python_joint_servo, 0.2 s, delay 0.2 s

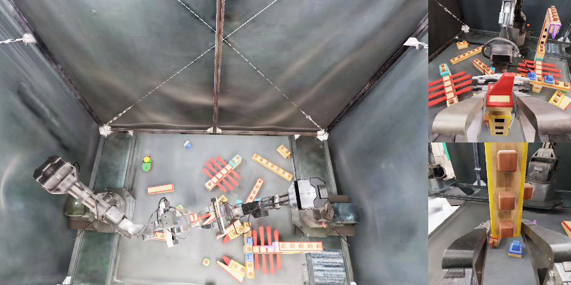R joints 2 22 36 -16 -60 9, -66 70 154, -26 97 -1, 97 26 -1, 30. L joints -33 -19 36 73 47 -91, -71 79 270, 27 -87 -41, -96 -29 -1, 30. Camera -220 17 1235, 43 -1 -90, 2 -100 2
right.servo_j([0.034, 0.378, 0.623, -0.280, -1.039, 0.164])
right.gripper.move(0.030)
left.servo_j([-0.571, -0.326, 0.631, 1.266, 0.825, -1.582])
left.gripper.move(0.030)

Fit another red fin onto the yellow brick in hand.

right.gripper.move(0.000)
left.servo_j([-0.568, -0.297, 0.638, 1.286, 0.840, -1.590])
left.gripper.move(0.000)
